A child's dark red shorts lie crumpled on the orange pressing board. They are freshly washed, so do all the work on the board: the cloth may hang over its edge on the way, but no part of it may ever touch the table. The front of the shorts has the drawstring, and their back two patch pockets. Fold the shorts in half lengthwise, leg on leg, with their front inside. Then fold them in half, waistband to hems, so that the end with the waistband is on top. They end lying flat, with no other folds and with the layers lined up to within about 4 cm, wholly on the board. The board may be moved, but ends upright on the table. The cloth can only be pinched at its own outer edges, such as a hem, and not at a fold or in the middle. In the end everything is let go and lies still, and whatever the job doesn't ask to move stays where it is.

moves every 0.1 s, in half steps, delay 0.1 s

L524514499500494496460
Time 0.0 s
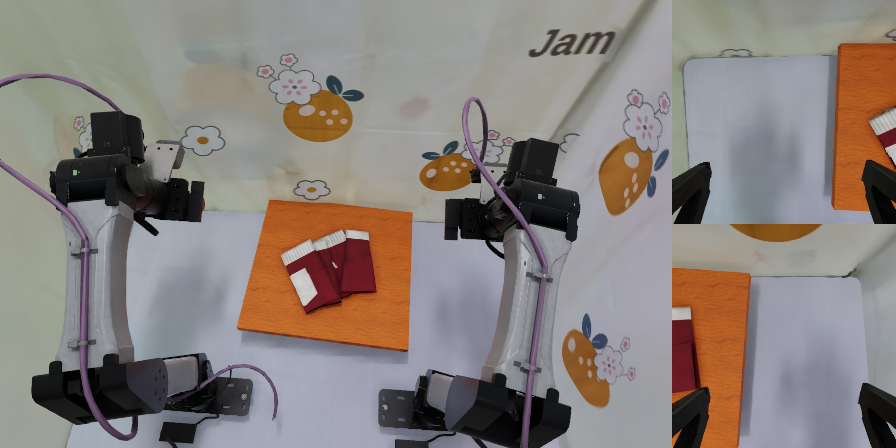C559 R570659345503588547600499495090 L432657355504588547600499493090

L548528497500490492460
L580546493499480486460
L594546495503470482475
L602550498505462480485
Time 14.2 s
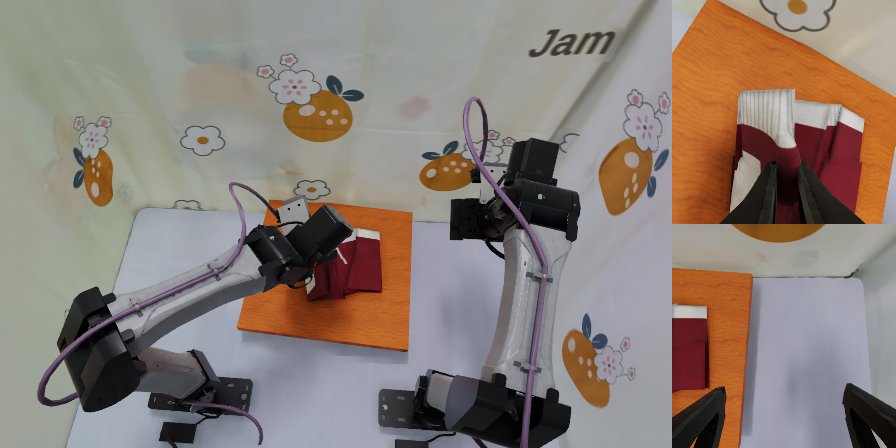C559 R569659345500588547600502496060 L493683350510576564593469523011

R440498509521474557483 L483380479534532502490
R431492512526468563491 L477378477528536500490
R425484512530466564500 L477386475522540503490
R421480513532464566500 L480398471517542511490
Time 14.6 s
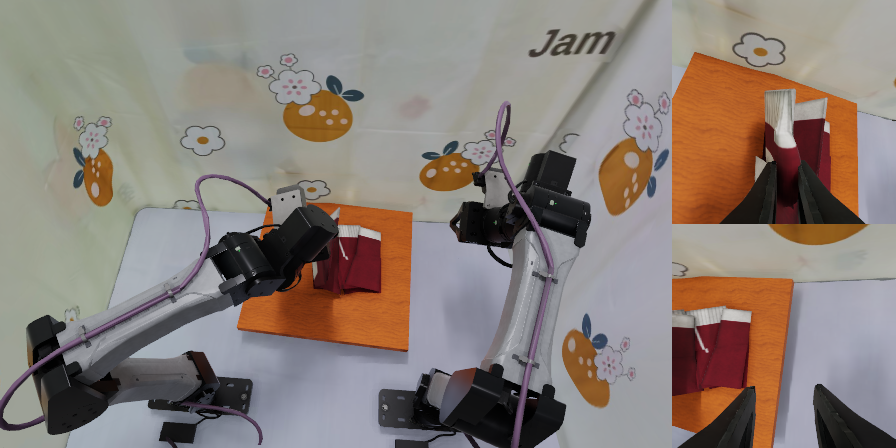C559 R564662346474581552596528503034 L492665347522564574594465502011

R421478513532466566500 L484408465513542517490
R423474512534466568500 L488408459515544523490
R427474512534468568500 L487404455519544525490
R430472510534468568500 L484396459523550525490
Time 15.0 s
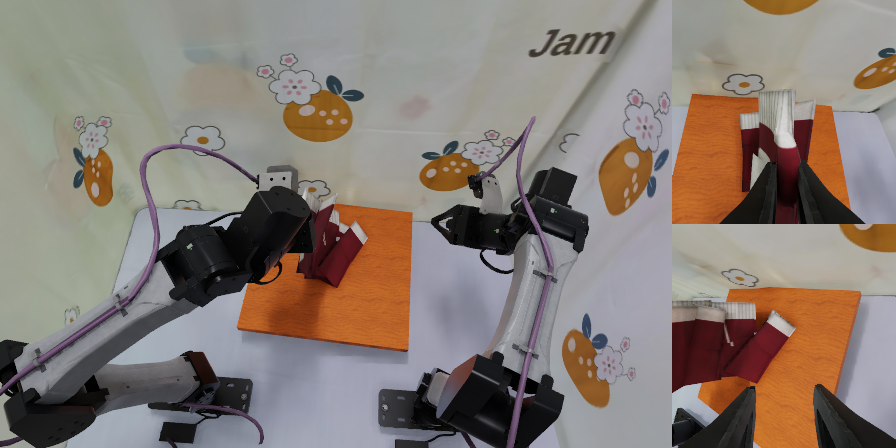C559 R554662348445562555581555520034 L490647345531557576594471483011

R435472512532470566500 L482390465525554525490
R443472511530472562500 L480384471526560527490
R446470509529474560500 L483384475526564529490
R454470507525478553500 L494388468526566529490
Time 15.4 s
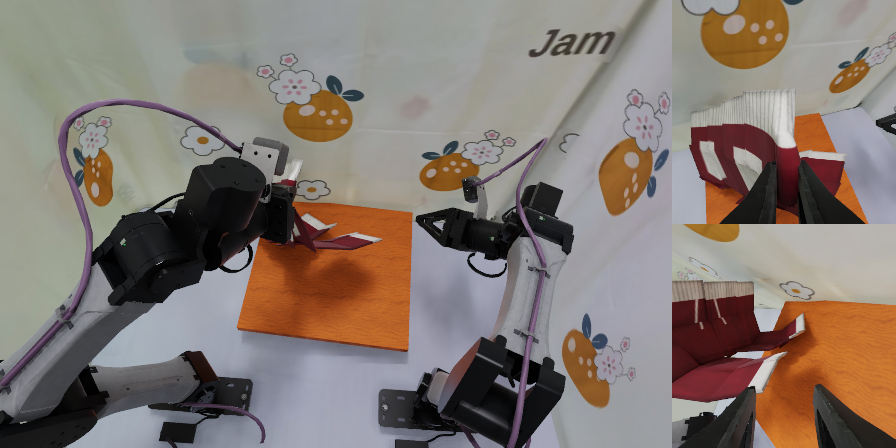C559 R546662350424537554560572535034 L485625342543549576590484460011

R458470504523480549500 L506398460522566529490
R468470504518484539500 L513416453517560525490
R474470499516486531500 L513430451513552519490
R482464497513488521500 L514474459505540516490
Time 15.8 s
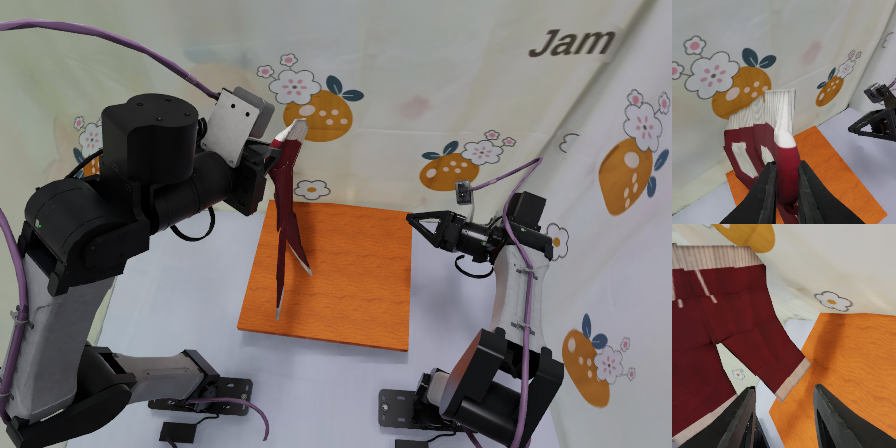C559 R541663351415516551542580543034 L483603341555542572579501439011

R486466495511490515500 L512504467497528512490
R490474495507492512500 L511522475492520508490
R489482491505492510500 L511516481494514504490
R487484489502492508500 L509506487496510498490
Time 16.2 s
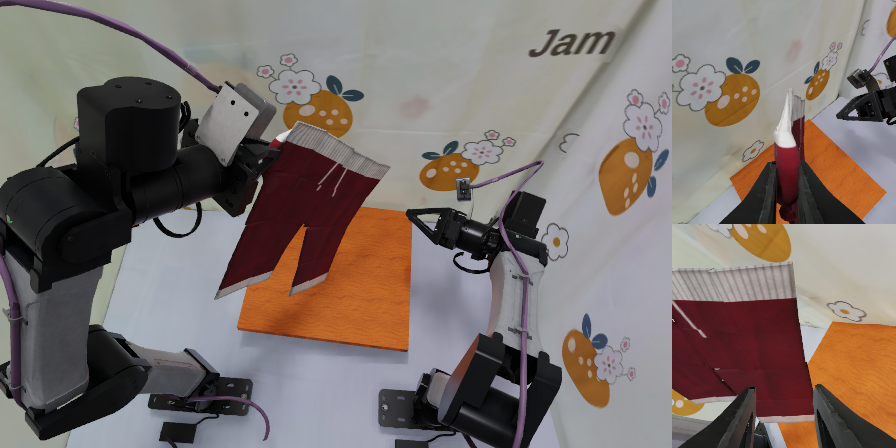C559 R540661352414510550537580548034 L483601338559545567572507431011

R487486489502492508500 L509500487498508496490
R489490491502494506500 L507498490500508496490
R494492492 L506500494
R498496496 L504498496
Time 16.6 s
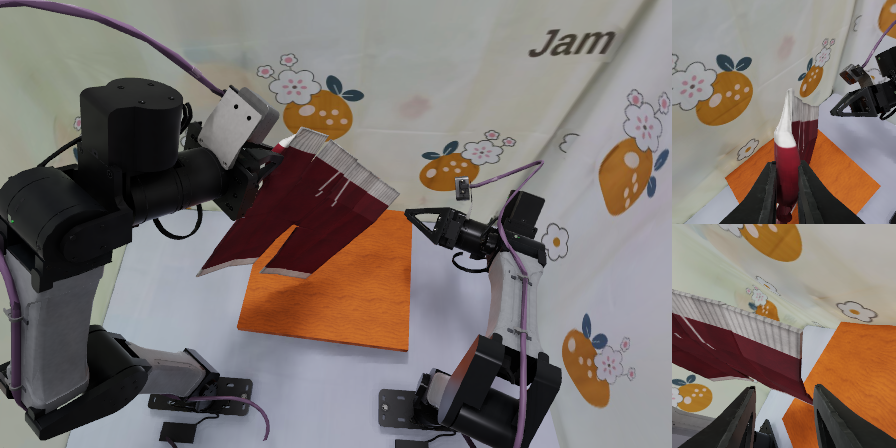C559 R539659351412507548534580550034 L484602337562546564570506428011

L502492500
L500490502
L500492504
L500494502
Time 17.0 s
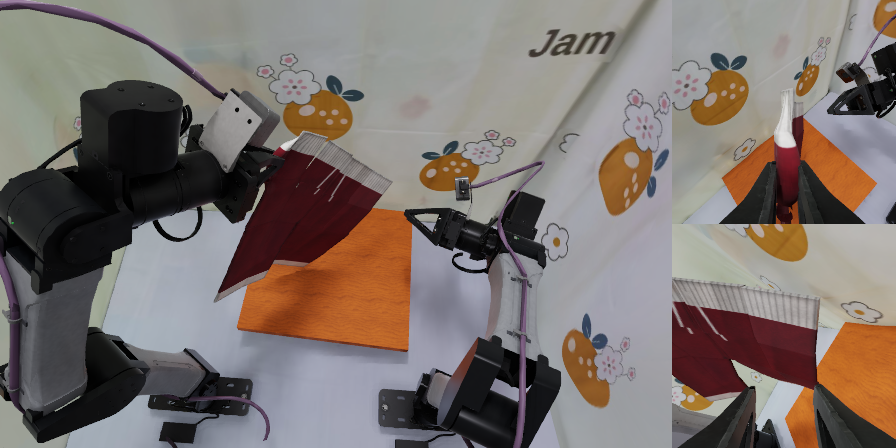C559 R539658351412506547533580550034 L485602336563546563569505427011

R500504502 L500496502
hold
hold
hold
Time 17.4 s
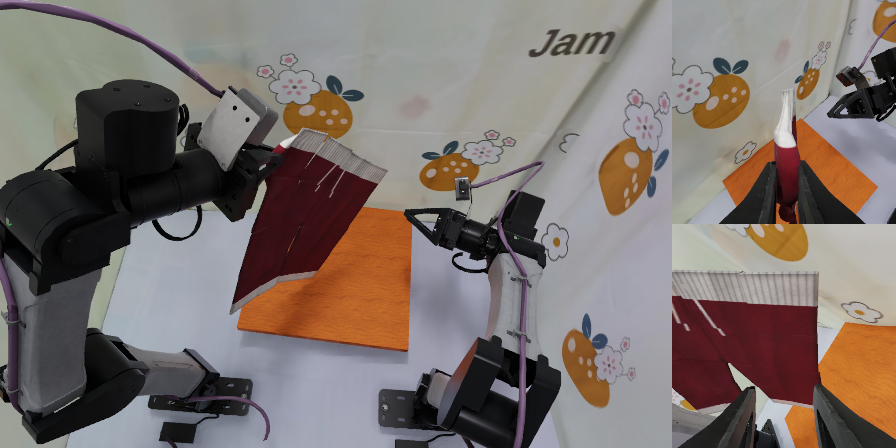C559 R539658351412506547533580551034 L485601336563544563569506428011

hold
hold
hold
hold
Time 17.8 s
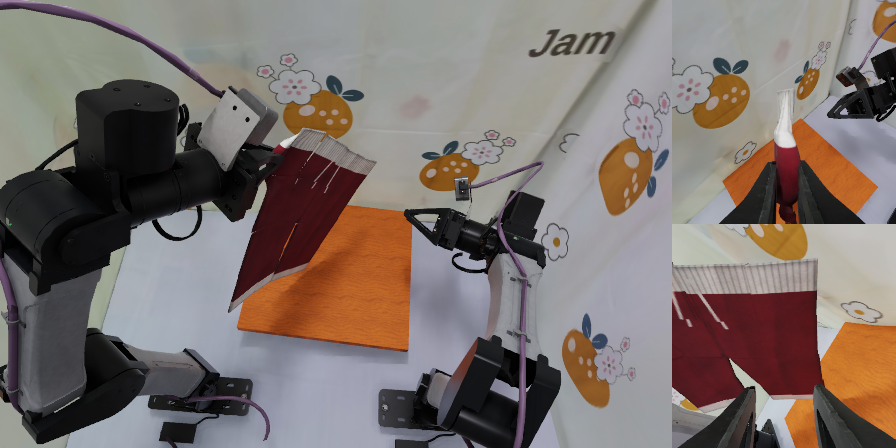C559 R539659351412506547533580550034 L485601336563544563569506428011

hold
hold
hold
hold
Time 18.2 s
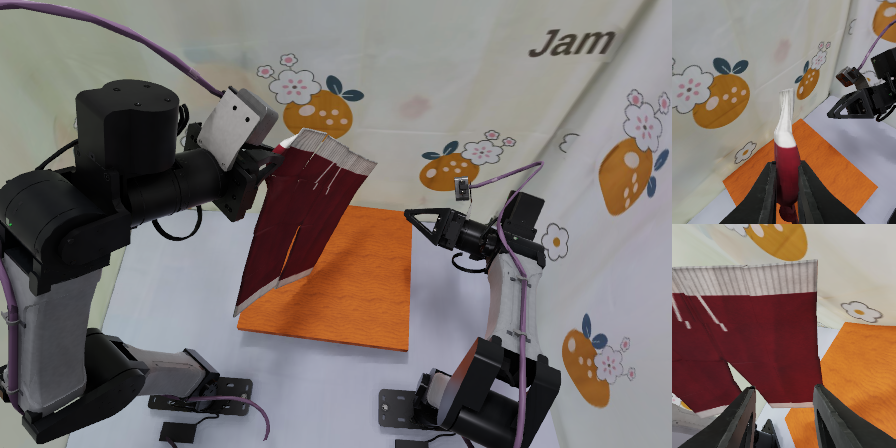C559 R539659351412506547532580550034 L485601336563544563569506428012

hold
hold
hold
hold
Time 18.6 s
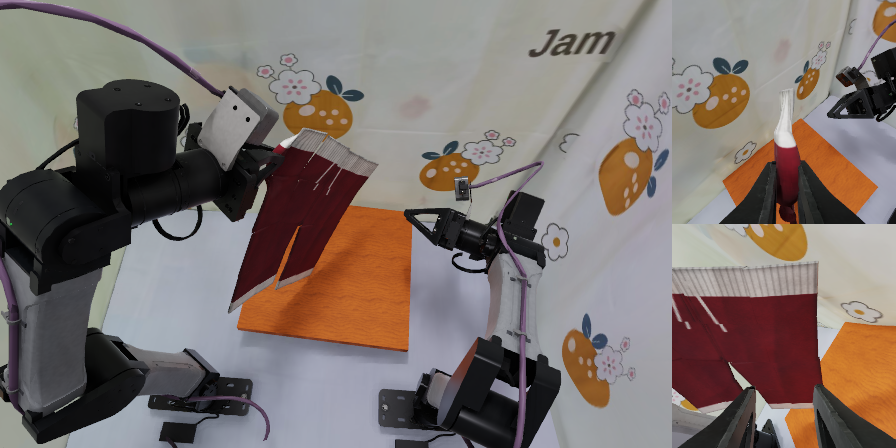C559 R539659351412506547532580550034 L485601336563544563569505428012

hold
hold
hold
hold
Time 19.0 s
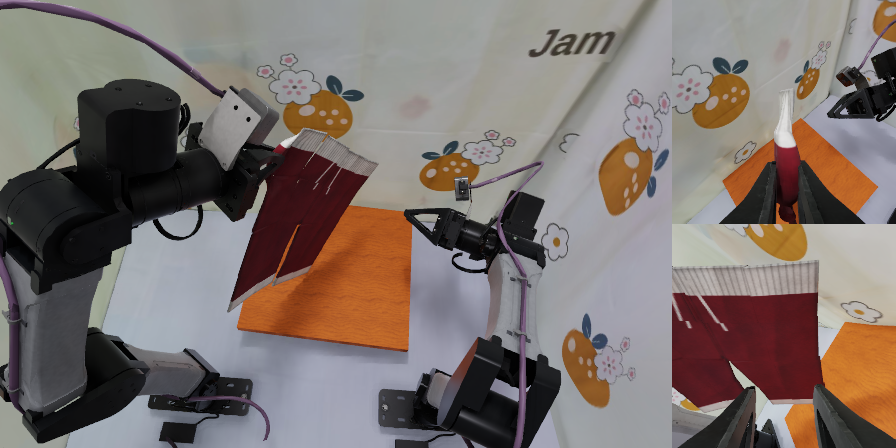C559 R539659351412506547533580550034 L485602336563545563569505428012

hold
hold
hold
hold
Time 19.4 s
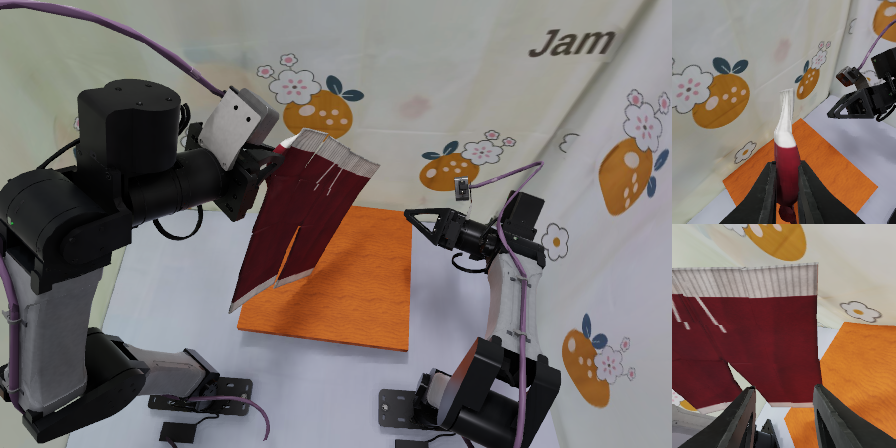C559 R539659351412506547533580550034 L485602336563545563569505428012

hold
hold
hold
hold
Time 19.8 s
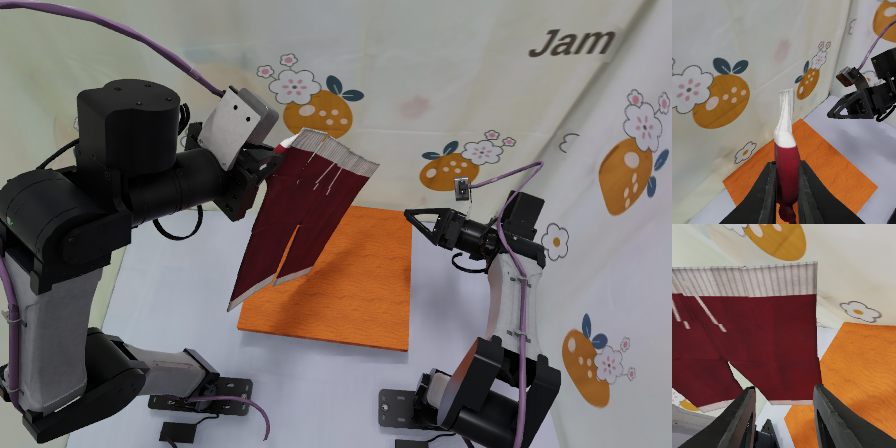C559 R539659351412506547533580550034 L485601336563544563569506428012

hold
hold
hold
hold
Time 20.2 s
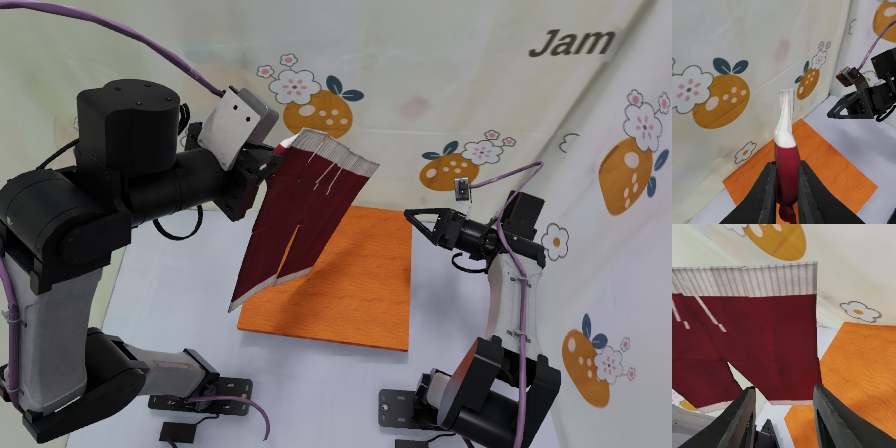C559 R539659351412506547533580550034 L485601336563544563569506428012

hold
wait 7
R479506521500502496500
R460510542500504492500
R457504549502506492500
